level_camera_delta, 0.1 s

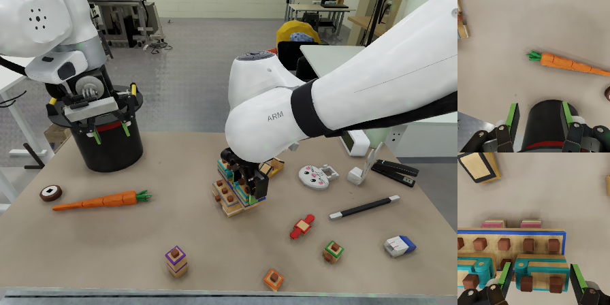R 47 481 447, 1 100 -1, 47 -1 -88, 73. L -266 340 488, 4 100 7, -89 7 -46, 54. Camera 562, 1 62 78, 100 -1 0

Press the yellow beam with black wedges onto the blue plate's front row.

R500475501500500500496 L500500500500500500501
